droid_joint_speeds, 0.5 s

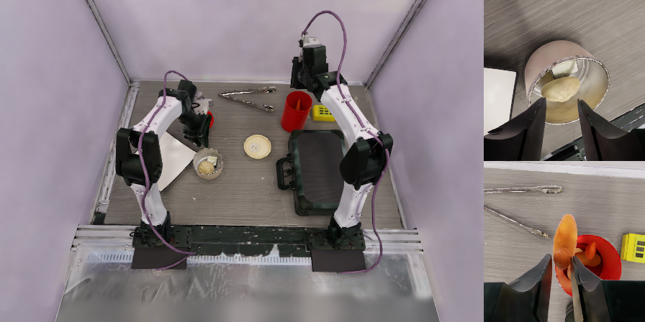R joints 18 110 108 -32 9 8, 520 -162 263, 83 11 -55, 10 -99 -5, 17. L joints -12 107 87 -60 21 5, 334 178 118, 9 -38 -92, -32 -89 33, 30. Camera -198 39 981, 47 -1 -88, 1 -100 1

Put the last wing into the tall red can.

[-0.12, 0.35, 0.68, -0.52, -0.09, -0.12, 0.97, -0.09, -0.15, -0.23, 0.09, -0.30, 0.02, 0.66]
